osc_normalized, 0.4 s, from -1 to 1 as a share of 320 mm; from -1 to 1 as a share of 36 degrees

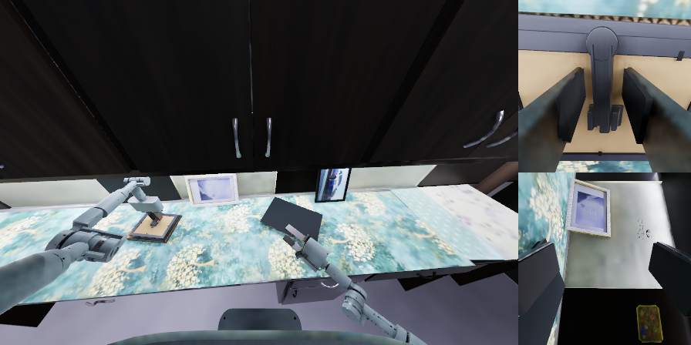R 462 -132 201, 71 70 0, 0 0 100, 88. L 641 646 59, -1 0 -100, -4 -100 0, 34. Base. Camera 120 1 857, 77 0 -64, 0 -100 0

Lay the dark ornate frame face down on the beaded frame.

[0.000, 0.000, 0.000, 0.000, 0.000, 0.000, -1.00, 0.003, -0.006, 0.066, -0.001, -0.007, -0.012, -0.49, 0.000, 0.000, -0.001]
